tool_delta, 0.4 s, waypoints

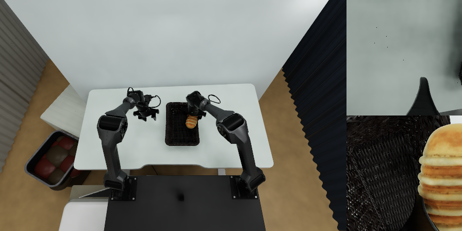R 103 1009 533, 5 100 3, 95 -4 -32, 56. L -149 992 516, 21 98 -3, 98 -21 -1, 51. Camera 1144, -1 88 47, 100 1 0

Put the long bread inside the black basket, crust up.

R470449496504502471494 L500500500500500500499
